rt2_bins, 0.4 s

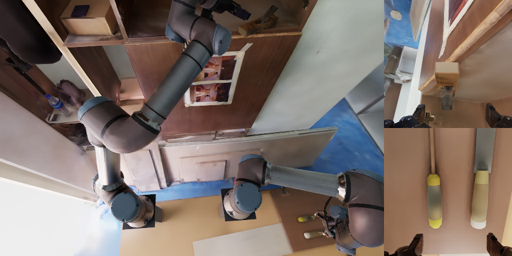R -132 -825 135, -2 33 -94, -100 -7 0, 87. L 621 -262 1109, 39 -77 -51, 89 46 -1, 87. Camera -101 -26 1489, 49 -2 -87, -7 -100 -2

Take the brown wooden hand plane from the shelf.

0 128 128 128 128 128 128 0 128 129 128 129 129 128 0
